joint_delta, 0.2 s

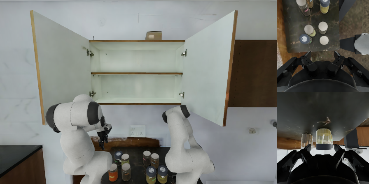R joints 7 45 -43 -149 82 87 -57, 280 -305 94, 28 86 -41, -96 29 -4, 85. L joints 2 -31 4 -161 -11 130 63, 342 284 316, 1 -18 -98, -100 9 -3, 85. Camera -577 21 919, 99 -3 -14, -3 -100 0

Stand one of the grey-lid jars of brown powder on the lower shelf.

R502528564504567519485501 L479478547459437541576501
